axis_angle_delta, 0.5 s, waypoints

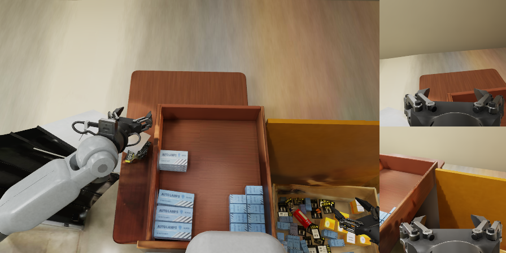R 295 -465 229, 76 28 -59, 35 -94 -1, 89. L 530 210 391, 81 -14 -57, -15 -99 2, 89. Camera 44 30 1249, 45 1 -89, 3 -100 0

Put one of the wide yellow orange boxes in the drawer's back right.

right position: 1.6 -2.7 -3.6; rotation: -0.39 0.85 0.36 4.7
